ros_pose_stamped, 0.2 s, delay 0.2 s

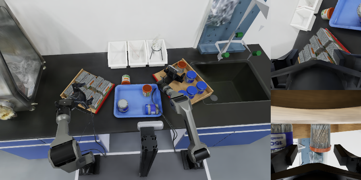R 615 -321 71, 69 -71 -17, 72 70 1, 83. L 371 306 212, 78 -27 -57, -63 -38 -68, 84. Camera -174 33 1032, 55 -2 -83, -5 -100 -1
right_pose: {position: {x: 0.6149, y: -0.3215, z: 0.0711}, orientation: {x: 0.299, y: 0.705, z: -0.248, w: 0.593}}
right_gripper: {position: 0.0827}
left_pose: {position: {x: 0.3713, y: 0.3061, z: 0.2118}, orientation: {x: -0.704, y: 0.537, z: -0.441, w: 0.144}}
left_gripper: {position: 0.0841}

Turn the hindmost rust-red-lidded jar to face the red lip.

right_pose: {position: {x: 0.6307, y: -0.3156, z: 0.0839}, orientation: {x: 0.290, y: 0.694, z: -0.258, w: 0.606}}
right_gripper: {position: 0.0844}
left_pose: {position: {x: 0.3711, y: 0.3061, z: 0.2120}, orientation: {x: -0.704, y: 0.537, z: -0.441, w: 0.144}}
left_gripper: {position: 0.0846}
